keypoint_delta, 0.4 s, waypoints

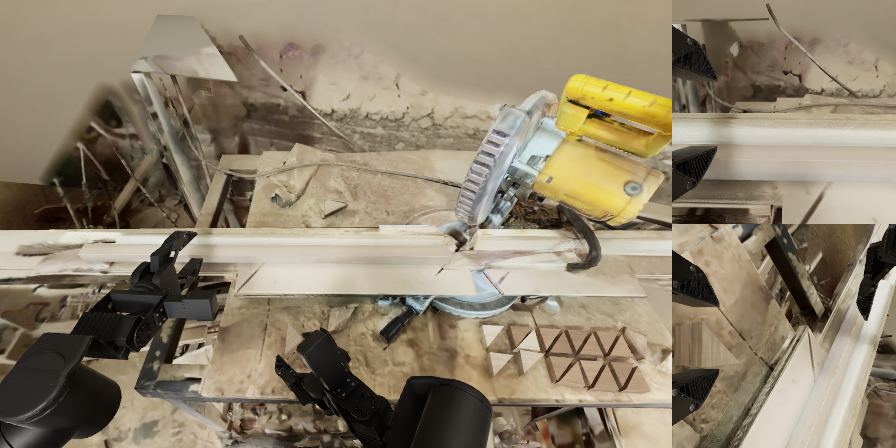R -76 639 222, -56 58 59, 73 0 69, 58. L -303 562 406, 10 40 91, 0 92 -40, 61. Camera 749, 0 77 64, 100 0 0

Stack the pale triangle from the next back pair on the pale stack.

R505478497496497498503497504 L500500500500504498500496502
